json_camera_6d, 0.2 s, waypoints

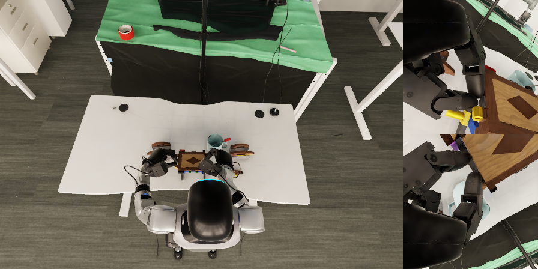R 28 123 1100, -59 25 77, 2 -94 33, 13, tips 4 74 129, 3 95 124, -44 44 62. L -122 129 1095, 72 36 59, -34 93 -16, 0, tips 19 -79 125, 19 -80 127, -33 -36 59. Camera 1129, 2 -50 -87
{"right": {"position": [0.028, 0.123, 1.100], "rotation": [-0.809, -0.209, -0.549, 0.021, -0.945, 0.327], "gripper": 0.013, "thumb": [0.004, 0.074, 0.129], "index": [0.003, 0.095, 0.124], "middle": [-0.044, 0.044, 0.062]}, "left": {"position": [-0.122, 0.129, 1.095], "rotation": [0.602, 0.084, -0.794, -0.339, 0.927, -0.159], "gripper": 0.000, "thumb": [0.019, -0.079, 0.125], "index": [0.019, -0.080, 0.127], "middle": [-0.033, -0.036, 0.059]}}

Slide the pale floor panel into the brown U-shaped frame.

{"right": {"position": [0.028, 0.123, 1.100], "rotation": [-0.804, -0.204, -0.558, 0.013, -0.945, 0.327], "gripper": 0.010, "thumb": [0.004, 0.074, 0.129], "index": [0.003, 0.095, 0.124], "middle": [-0.044, 0.044, 0.062]}, "left": {"position": [-0.125, 0.128, 1.094], "rotation": [0.600, 0.088, -0.795, -0.340, 0.928, -0.154], "gripper": 0.000, "thumb": [0.019, -0.080, 0.124], "index": [0.019, -0.081, 0.127], "middle": [-0.033, -0.036, 0.059]}}
